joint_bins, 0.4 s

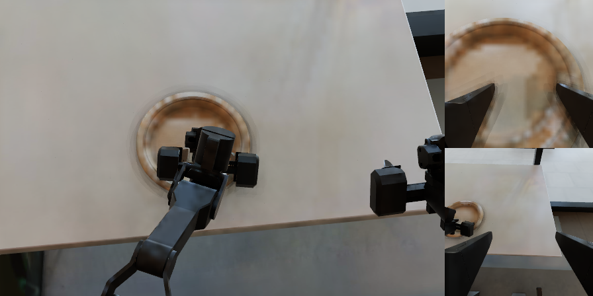R joints 1 71 74 -44 -1 -1, 359 -242 284, 76 2 -65, 4 -100 0, 86. L joints -24 128 82 -2 -12 -9, 522 54 20, 68 -9 -73, -17 -98 -4, 86. Camera 66 73 1021, 42 -4 -90, -10 -100 0

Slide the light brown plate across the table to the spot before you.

128 128 128 128 128 128 255 124 126 133 120 125 125 255
